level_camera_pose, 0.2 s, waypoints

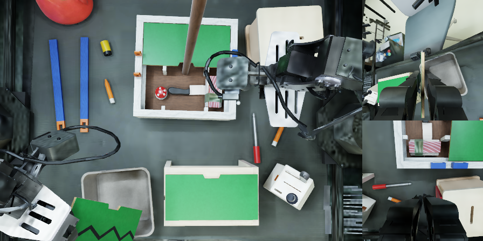R 177 508 79, -4 100 2, 3 -2 100, 0. L -165 420 -167, 33 75 -58, -86 49 14, 5. Camera 701, 3 100 3, 100 -3 0
R544627270496600502503498600000 L459605208533575442414549514005

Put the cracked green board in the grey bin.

L454608207534584457410542511000
